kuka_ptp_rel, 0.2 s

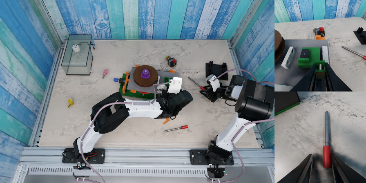R joints -23 107 46 -5 -47 -56, 367 -325 14, 54 57 -62, 70 -71 -4, 33. L joints -68 122 83 1 -53 -32, 326 -129 123, 92 -14 -38, -14 -99 1, 14. Camera -177 29 949, 49 2 -87, 2 -100 -2

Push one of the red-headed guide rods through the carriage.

R: PTP_REL {A1 0.00, A2 -0.13, A3 -0.24, A4 0.27, A5 -0.18, A6 0.08}
R: GRIP(33.2)
L: GRIP(0.0)
